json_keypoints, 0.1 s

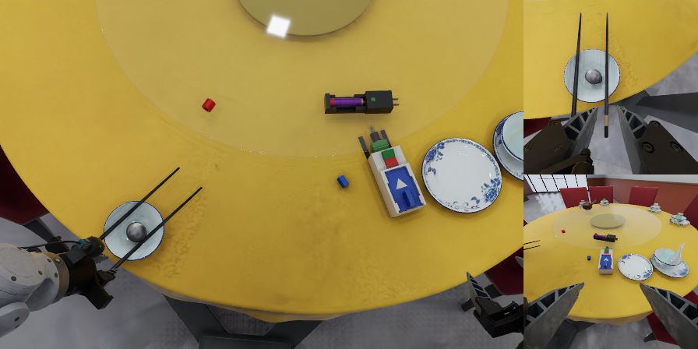R 247 -400 204, 75 30 -59, 36 -93 -1, 82. L 216 234 85, 27 -24 -93, -64 -77 1, 29. Camera 130 -48 940, 31 3 -95, 8 -100 0
{"right": {"points": [157.6, -435.2, 274.9, 229.1, -351.9, 204.5, 265.8, -447.1, 203.1]}, "left": {"points": [183.6, 263.1, 196.6, 200.6, 215.4, 85.0, 232.2, 253.1, 84.6]}}

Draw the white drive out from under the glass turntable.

{"left": {"points": [185.2, 263.5, 210.1, 203.2, 215.6, 98.7, 235.3, 254.1, 98.6]}}
